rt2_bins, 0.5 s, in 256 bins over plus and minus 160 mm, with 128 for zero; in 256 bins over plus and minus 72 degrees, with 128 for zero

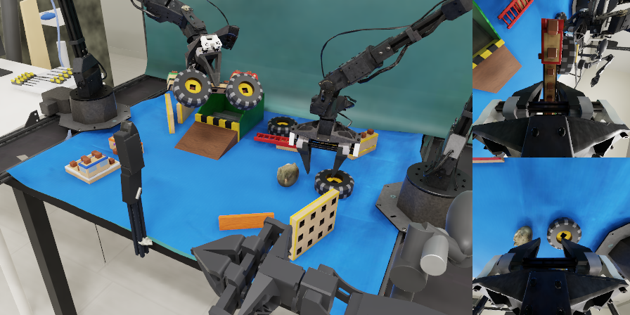R 7 -232 46, 0 1 -100, 16 -99 -1, 46. L 24 60 190, -39 -66 -65, -32 -56 76, 31. Camera -777 -448 546, 75 42 -51, 49 -87 0

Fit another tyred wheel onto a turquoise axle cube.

0 128 128 120 128 128 128 57 128 128 128 128 128 128 255
